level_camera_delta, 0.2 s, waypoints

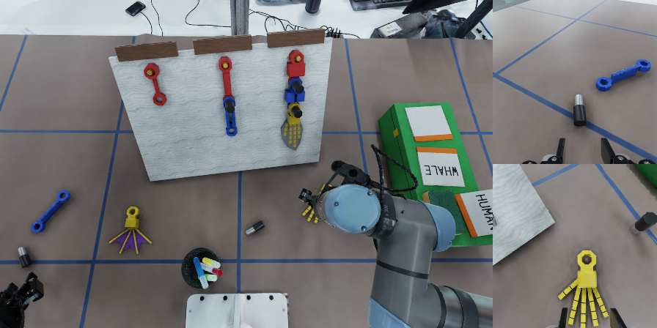R 212 722 143, 12 97 19, 86 0 -50, 51. L -552 753 -46, -36 72 60, 86 0 51, 44. Camera 797, 1 94 35, 100 -2 0

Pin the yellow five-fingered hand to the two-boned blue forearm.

R511519517500501500499 L486506522500500500501
